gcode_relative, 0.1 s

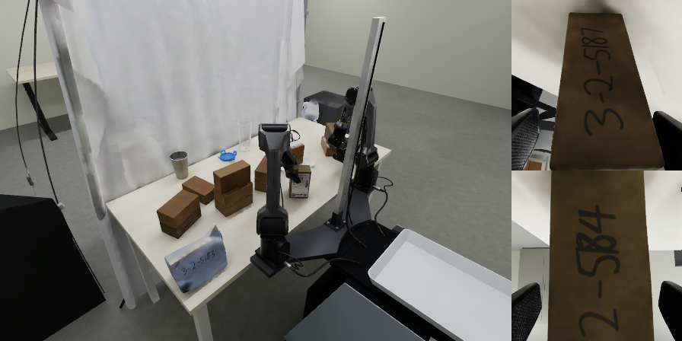R 166 -501 88, 0 -87 -49, 100 -1 0, 88. L 189 -55 119, -34 -39 -86, 71 -70 4, 86. Camera -414 759 815, 60 -57 -56, -69 -73 0

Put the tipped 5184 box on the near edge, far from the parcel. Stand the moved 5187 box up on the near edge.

T1 G91 G1 X-0.5 Y2.9 Z3.0 A0.0 B0.0 C0.0 S88.4
T2 G91 G1 X1.1 Y1.9 Z5.3 A-0.1 B-0.1 C-0.1 S88.0
